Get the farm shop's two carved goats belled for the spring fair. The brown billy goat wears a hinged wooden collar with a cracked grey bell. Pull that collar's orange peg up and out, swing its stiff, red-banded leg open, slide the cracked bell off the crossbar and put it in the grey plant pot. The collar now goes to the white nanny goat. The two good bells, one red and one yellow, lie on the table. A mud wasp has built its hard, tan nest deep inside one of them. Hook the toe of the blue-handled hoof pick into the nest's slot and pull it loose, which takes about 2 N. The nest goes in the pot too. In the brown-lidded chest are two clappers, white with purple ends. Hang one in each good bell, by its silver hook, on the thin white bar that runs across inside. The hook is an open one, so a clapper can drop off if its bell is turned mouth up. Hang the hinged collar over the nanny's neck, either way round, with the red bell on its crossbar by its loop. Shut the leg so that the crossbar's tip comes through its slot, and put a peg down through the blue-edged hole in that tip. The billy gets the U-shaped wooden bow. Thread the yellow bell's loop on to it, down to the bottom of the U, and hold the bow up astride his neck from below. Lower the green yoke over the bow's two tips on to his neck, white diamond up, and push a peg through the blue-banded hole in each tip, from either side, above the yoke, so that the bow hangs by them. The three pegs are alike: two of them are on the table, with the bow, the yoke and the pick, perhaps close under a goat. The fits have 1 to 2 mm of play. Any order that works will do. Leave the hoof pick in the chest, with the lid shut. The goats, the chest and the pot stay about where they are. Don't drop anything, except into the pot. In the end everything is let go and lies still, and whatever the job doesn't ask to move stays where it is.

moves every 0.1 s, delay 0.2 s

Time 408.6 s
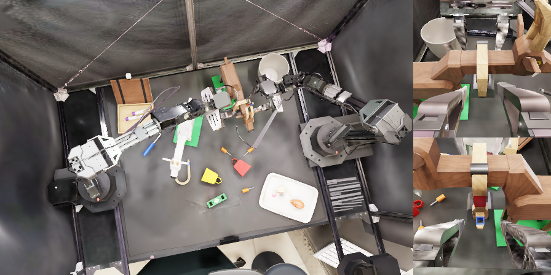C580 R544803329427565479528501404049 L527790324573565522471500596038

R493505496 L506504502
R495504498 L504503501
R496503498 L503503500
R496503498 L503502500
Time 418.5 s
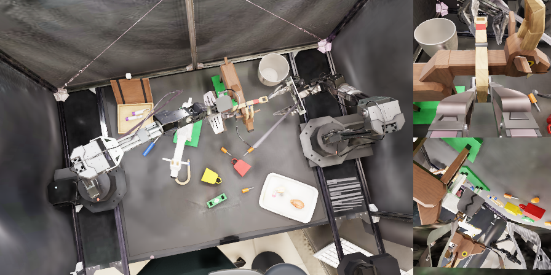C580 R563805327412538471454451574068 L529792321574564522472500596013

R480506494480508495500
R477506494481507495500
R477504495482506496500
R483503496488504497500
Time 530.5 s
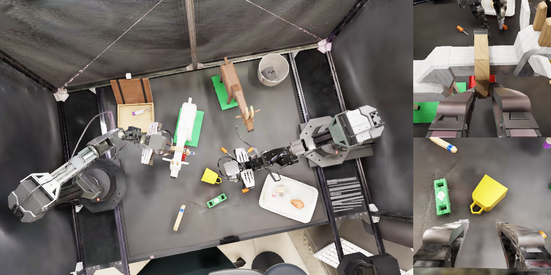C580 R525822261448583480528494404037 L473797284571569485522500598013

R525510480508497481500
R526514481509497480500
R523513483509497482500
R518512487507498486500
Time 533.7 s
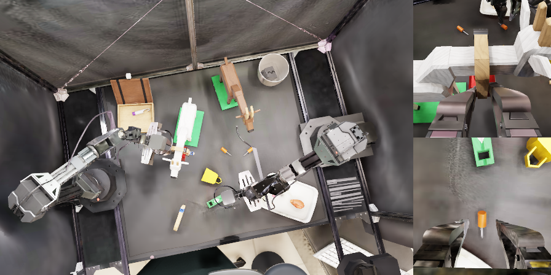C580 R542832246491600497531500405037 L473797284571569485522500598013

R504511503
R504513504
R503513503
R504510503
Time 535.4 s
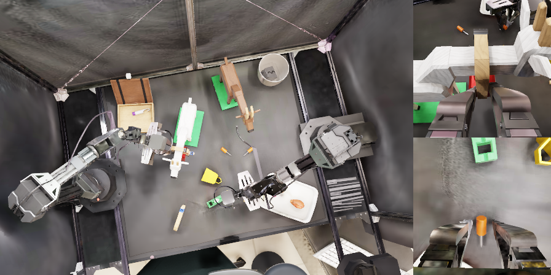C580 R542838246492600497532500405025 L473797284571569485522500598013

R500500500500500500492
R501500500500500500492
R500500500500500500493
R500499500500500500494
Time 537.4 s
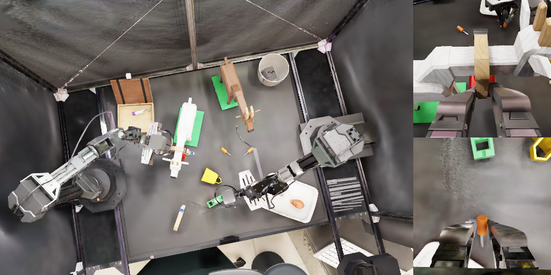C580 R543833247492600498532500405013 L473797284571569485522500598013

R470473518493502517490
R469476521493502518490
R469477521492502519490
R469477522492502520490
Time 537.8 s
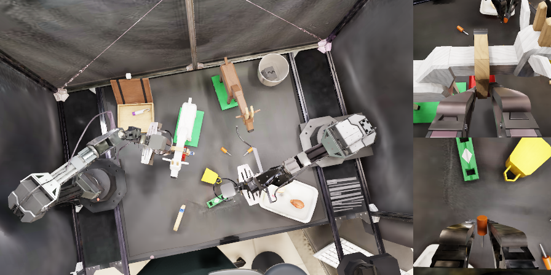C580 R534823252474596490530498405013 L473797284571569485522500598013

R470477521492502520490
R470477521493502520490
R471477520494503520490
R471477519494504520490
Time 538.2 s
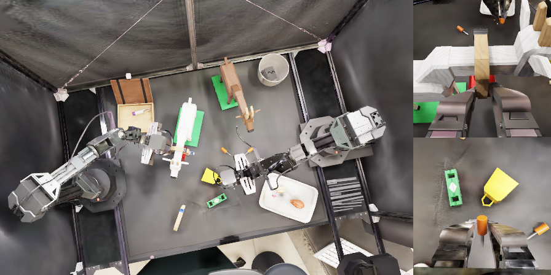C580 R524815259452586482529497405013 L473797284571569485522500598013

R471477518494505520490
R471477519495505520490
R480484513497503513490
R490493507499502506490
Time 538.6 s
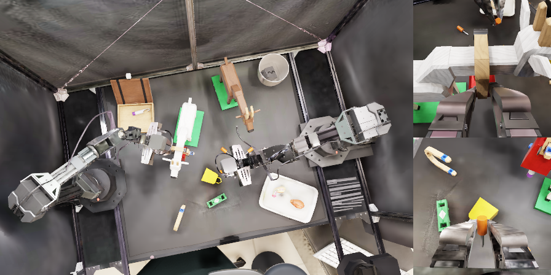C580 R516808265435573480526497404013 L473797284571569485522500598013

R496498502
R498500501
R498499500
hold
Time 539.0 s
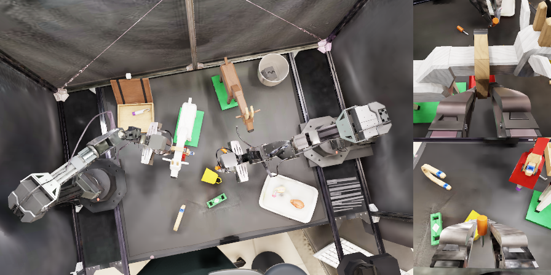C580 R512806267429567480525497403013 L473797284571569485522500598013

hold
hold
hold
R497498501499501502490
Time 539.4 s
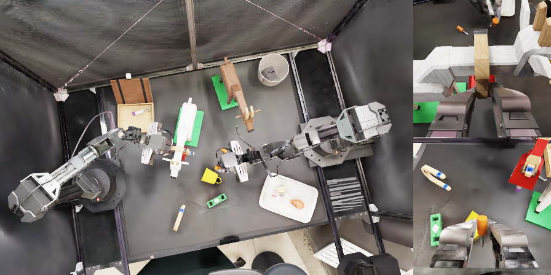C580 R512805267428567480524497403013 L473797284571569485522500598013

R494496502499501504490
R487490505498502509490
R482486509497504513490
R478482512496506516490
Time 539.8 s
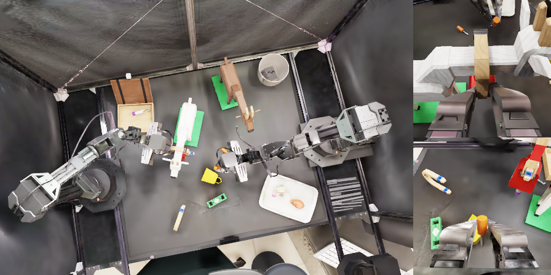C580 R510803267425562480524497403013 L473797284571569485522500598013

R478483513496506516490
R478483514497507516490
R479485514498507515490
R479486514498507514490
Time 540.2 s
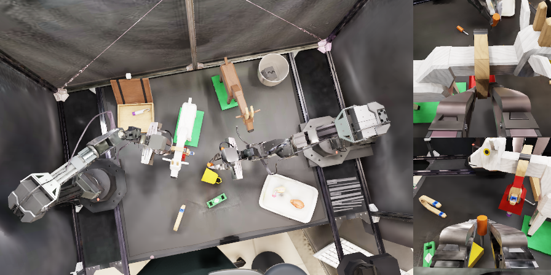C580 R503795271412545482518497402013 L473797284571569485522500598013

R480486513498507514490
R479485514499507514490
R478484514499508514490
R480485512499507512490
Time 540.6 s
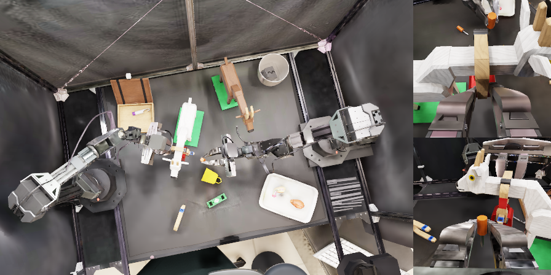C580 R496791275405529489511497401013 L473797284571569485522500598013

R484488510499505509490
R487492508500504507490
R488492507500503506490
R490493506500503505490
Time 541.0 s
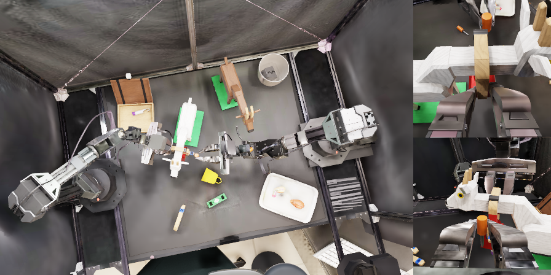C580 R492787278402518495505496400013 L473797284571569485522500598013

R490494506500503505490
R490494506501503505490
R491494505501502504490
R493495504501501503490
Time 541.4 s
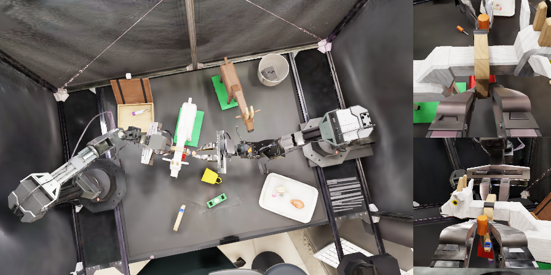C580 R489786280401513498502496400013 L473797284571569485522500598013

R495496502
R496497502
R496498501
R496497501
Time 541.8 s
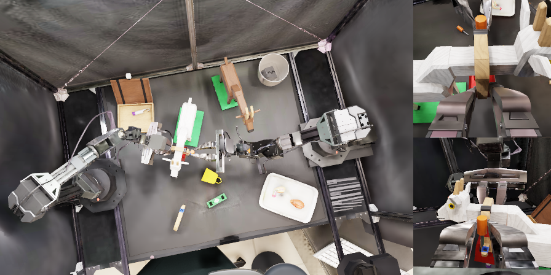C580 R489785280401511499501496400013 L473797284571569485522500598013

R497498500
hold
hold
hold
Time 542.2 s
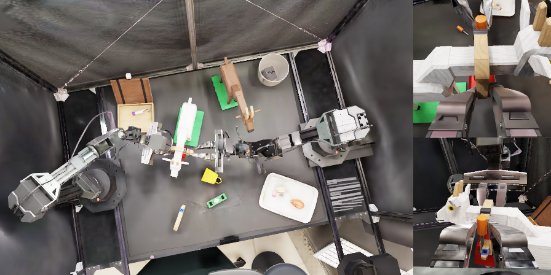C580 R488785281401510499501496400013 L473797284571569485522500598013

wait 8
R500502501
R500503501
R499505502
R499506502
R500507501
R500507501
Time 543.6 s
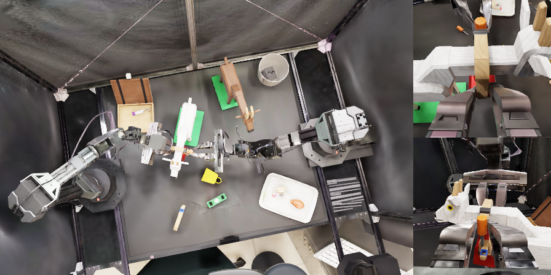C580 R487785281400510499501497400013 L473797284571569485522499598013

R500506501
R501506501
R501506501
R501506501
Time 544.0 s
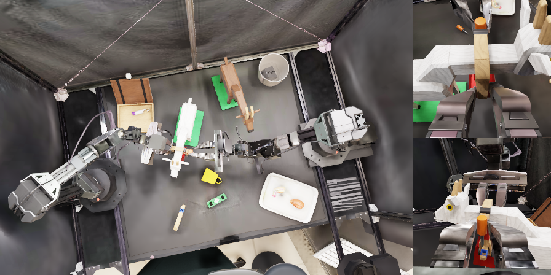C580 R487786281400509499501498400013 L473797285570569485522499598013

R501505500
R501506501
R501505501
R501506501
R501506500
R501505501
R501506500
R501506501
R501505500
R501506500
R501506501
R501505500
R501505501
R501507501
R501506501
R501506500
R501506501
R501505501
R501506501
R501507501
R501509502
R501509501
R502510501
R502510501 L502498500
R502511501 L502498500
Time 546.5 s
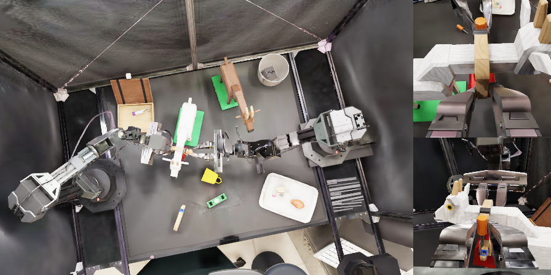C580 R487786281400508499501497400013 L473797285570569485522500598013

R502512501 L502498499
R502513501 L502498499
R500500500500500500490 L502498499
L502498499
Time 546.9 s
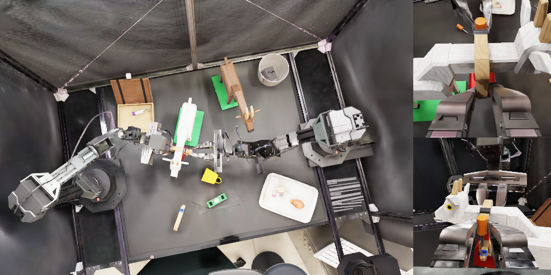C580 R487786281400507499501497400013 L473797285570570485522500598013

R501500500 L502498499
R502500500 L502498500
R503499500 L502498499
R504500500 L502498500
R505499500 L502498499
R505499499 L502498499
R505499499 L502498500
R505501499
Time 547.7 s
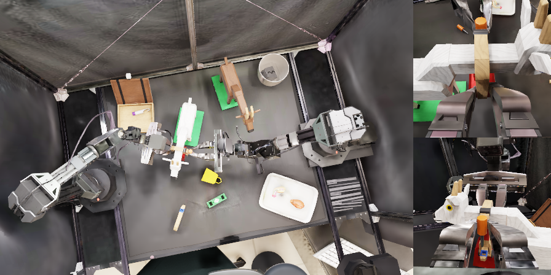C580 R487785281400507499501497400013 L473797285571569485521500598013

R504500500
R504501500
R505501499500505501490
R506500499500510502490
R505500497500511503490
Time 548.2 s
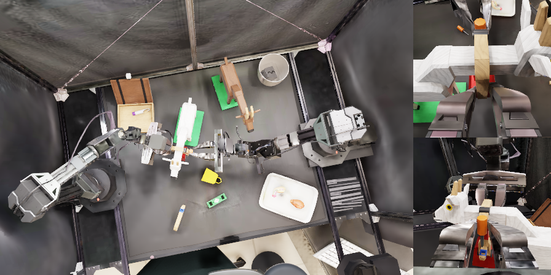C580 R488786282400507501498498400013 L473797284571569484522500598013

R504506497500509502490 L499499502
R502510499500506500490 L499500502
R500510500 L499500502
R499506499
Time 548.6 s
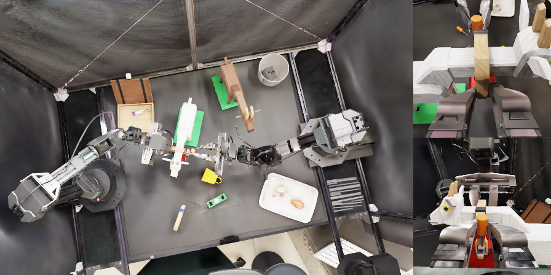C580 R489786282401504513487498401013 L473797284571569484522500598013

R499504497
R499503497
R499503496
R499503496
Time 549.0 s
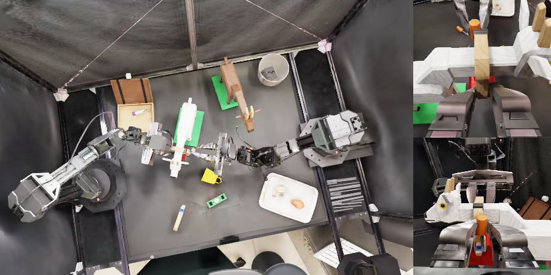C580 R489787282401504514486498401013 L473797284571569484522499598013

R499501497
R499502497
R499501498
hold
R499499499
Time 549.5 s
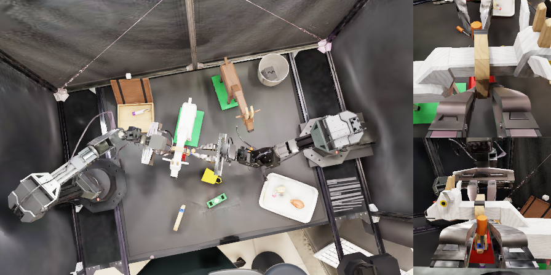C580 R489788282401505514486498401013 L473797284571569485522499598013

R500498499
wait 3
R500499499
R499499499
R498500500
R498501499
R499503499
R499504499
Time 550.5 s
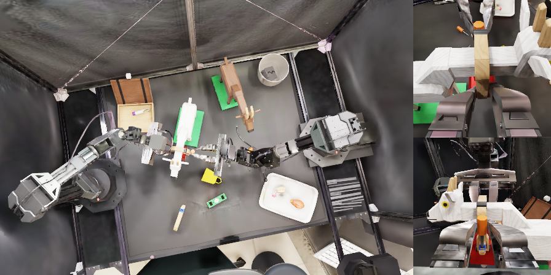C580 R489787281401504513486498401013 L473796284571569485522499598013

R499505500
R500507501
R500509500
R500510500
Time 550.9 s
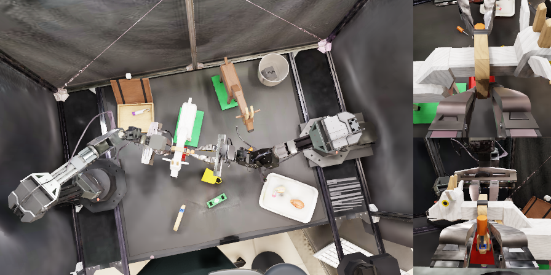C580 R488788281401504513486498401013 L473796284571569485522499598013

R500510500
R500510501
R500511501
R500510501
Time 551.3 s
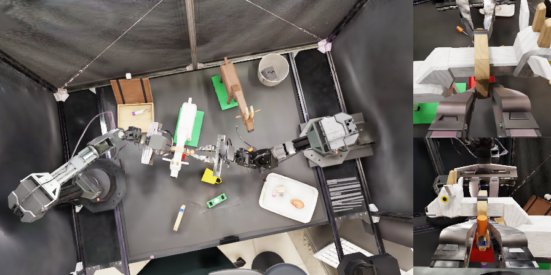C580 R488790281401504514486498401013 L473796284571569484522499598013

R500511501
R500511501
R500509501
R501506502
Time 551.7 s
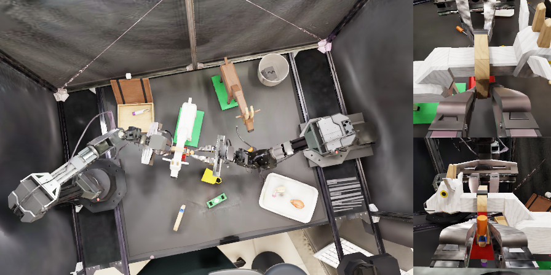C580 R488793281401504514486498401013 L473796284571569484522499597013

R501504502
R501504501
R501504501
R501504501
R501504501
R501503500
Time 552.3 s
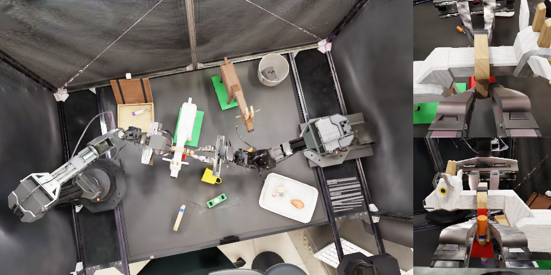C580 R488793281401504514486498401013 L473796284571569484522499598013

R501503501
R501502501
R501504501
R501502501
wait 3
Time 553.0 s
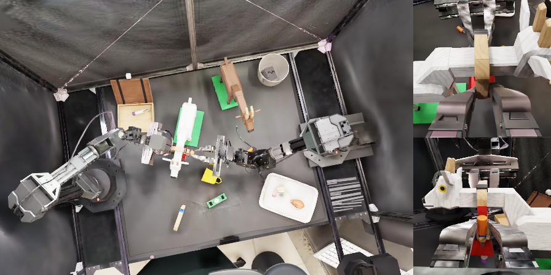C580 R488794281401505513487498401013 L473796284571569485522499598013

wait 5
R500499500499500501515
R500500500500500501515
R500500500500500500513
hold
hold
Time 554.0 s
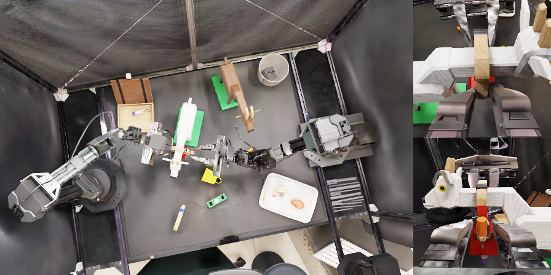C580 R488794281401504513486498401026 L473796284571569485522499598013

hold
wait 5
R504498500
R509496498
R518493496501499500500 L500501500
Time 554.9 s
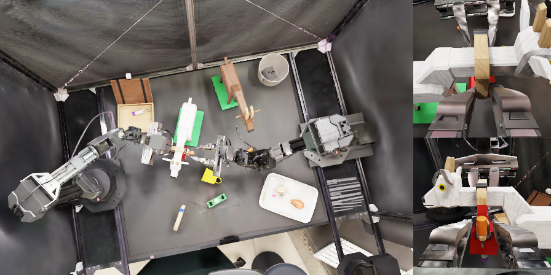C580 R488795281401505514486498401027 L473796284571569485522499598013

R524488493502498500500
R524489490507495497540
R520491488511492495540 L499502500
R515495487513490492530 L499502499
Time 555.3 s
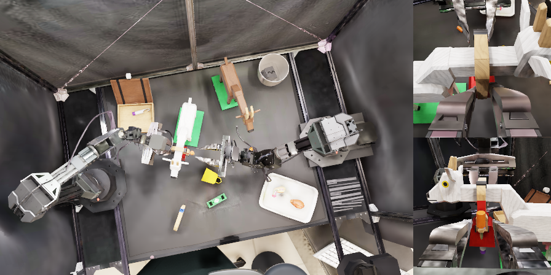C580 R494794280401507513487501401034 L473797284571569485522499598013

R512497486515489491510
R511500486515489491500 L500501500499500500521
R510500487515489491500 L499502499499500500521
R508501487515489491500 L499502500500500500517
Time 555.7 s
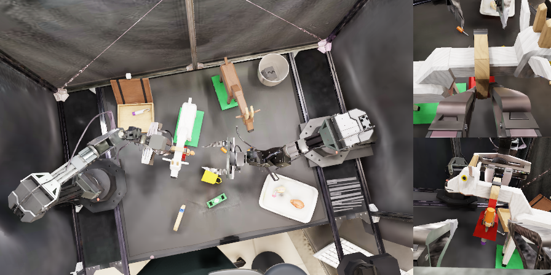C580 R499793276401515503500518402070 L473797284571569484522500598015

R507502488515489491500 L499502500
R506502488515488491500
R503502489515488491500
R500499489514488492500 L496496501
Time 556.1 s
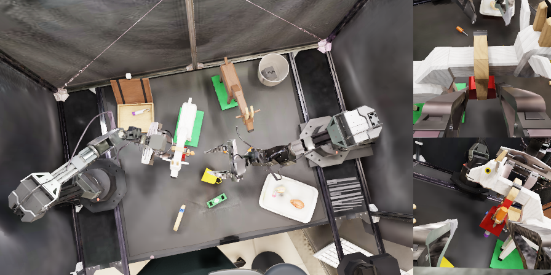C580 R503796271405530492520539410070 L473797284571569484522500598033

R498497490514489492500 L492493502
R498497490514488493500 L484485504
R497497490513488493500 L478479505500498500500
R497498491512488493500 L478485506499494503500
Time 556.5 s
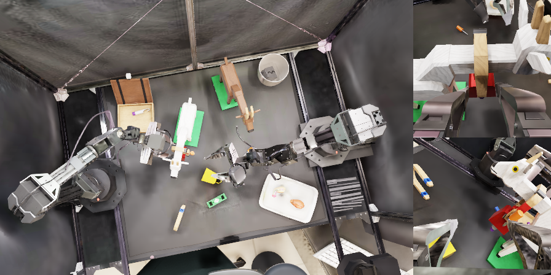C580 R504798267410542485536551422070 L471796285571569484522500598033

R497498492512488493500 L481493506499491505500
R496499493512487493500 L485504505498488508500
R496501494512487493500 L486513505497486509500
R496503495511486492500 L487519503497484510500
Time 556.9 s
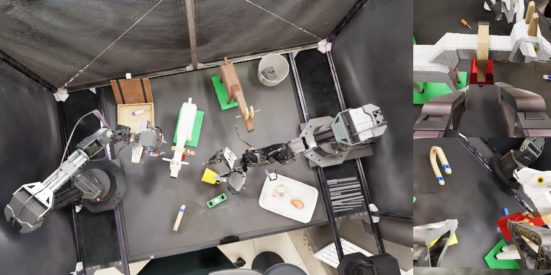C580 R505800263419555479556560443070 L463793286568572489512504599033

R497505495512486492500 L489520502497484511500
R497507495512485492500 L490520502498485511500
R497508496512484493500 L490521502498486510500
R497508496511484493500 L489521502498486510500
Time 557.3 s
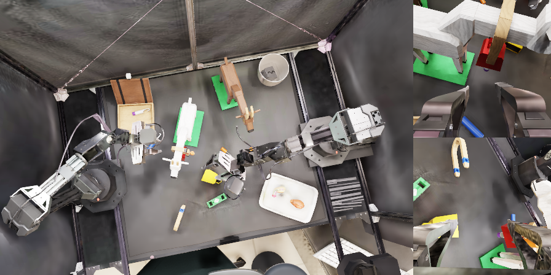C580 R505802261430566474571561465070 L459800288559581498489510599033

R497509497509485492500 L489521502498485510500
R497508498509485492500 L489522502498485511500
R496508499509484493500 L489523502498486511500
R497508499509484493500 L488524502497486511500
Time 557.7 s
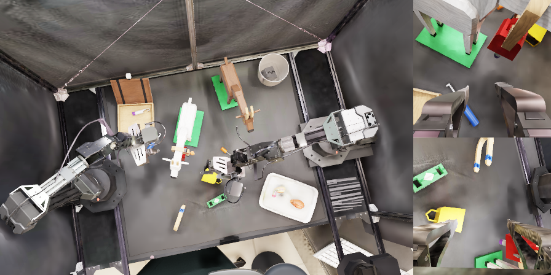C580 R505806260442576471581558490070 L454807289548587506467512594033

R497507499508485494500 L488523503498486510500
R497507499508485494500 L488523503498485510500
R497508500507485494500 L488523502498486511500
R497508500507485494500 L488523502499486511500
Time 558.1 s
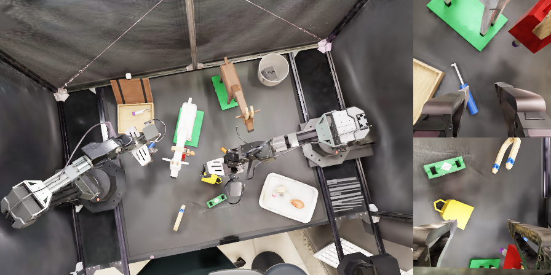C580 R506810260455584470585551514070 L450815290535593510447512584033

R497508500507485494500 L488523501499486511500
R498507500508485494500 L488522501499486511500
R498507500507485494500 L488522501499487511500
R498507500507484494500 L491516501500491509500
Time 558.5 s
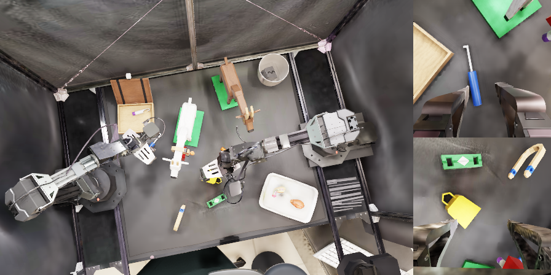C580 R506813260467590471583542536070 L445823290520597512429506570033

R498507500508484494500 L494512501501494506500
R498507500508484494500 L498506500501498503500
R499507499508484494500 L500503500
R499507498507484494500
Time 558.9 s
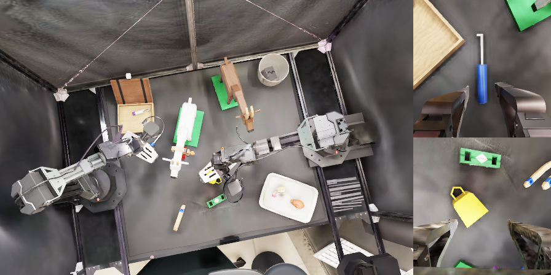C580 R506817261480595475577531556070 L442828291511599512421501562033

R500507497507483494500
R500507497508483494500
R500506496508483494500
R500505496507484495500
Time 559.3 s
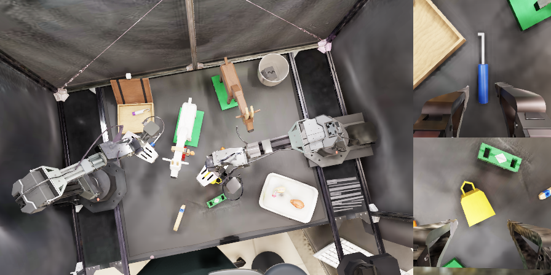C580 R506820262490598481568521571070 L442828291511599513422501562033

R500506497507484495500
R499502497505489496500
R499503497505489496500
R500503497506487496500
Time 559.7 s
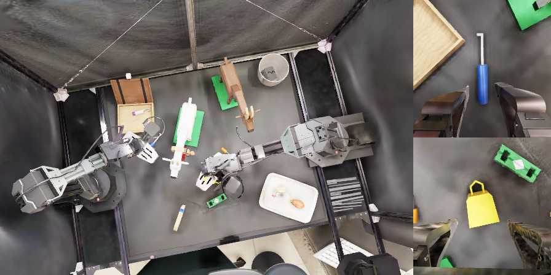C580 R506824262501600490553508585070 L442828291511599513422500563033

R500502497504490497500
R500500496503493498500
R499499497502494498500
R499498497502496499500
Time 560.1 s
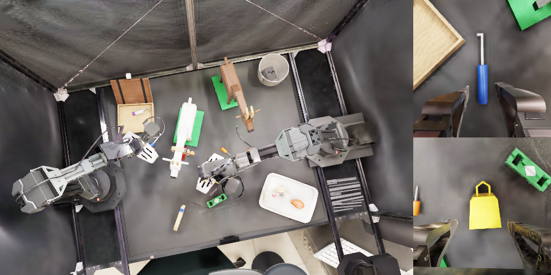C580 R506825262506600496543501590070 L442828291511599513422500563033

R500497496
R500496496
R499496496
R499496497
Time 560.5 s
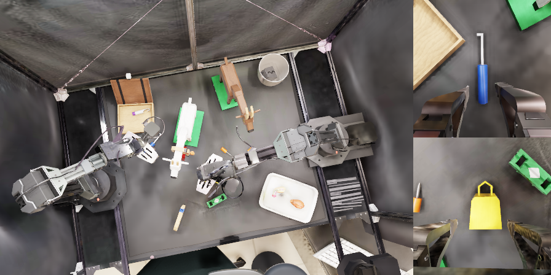C580 R506826262507600498540499592070 L442828291511599513422500563033

R500497497
R500498498
hold
hold
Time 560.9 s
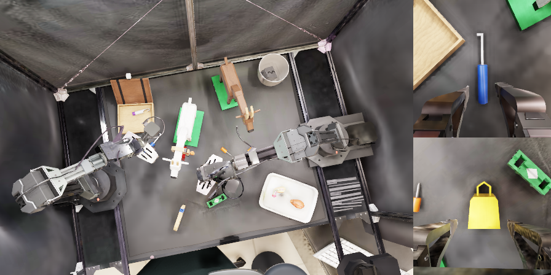C580 R506825261507600498539499592070 L442828291511599513422500563033

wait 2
R500503500 L500503501
R500507499 L500507501
R501514499 L501512502
R502519499 L501514502
R504522500 L500514503
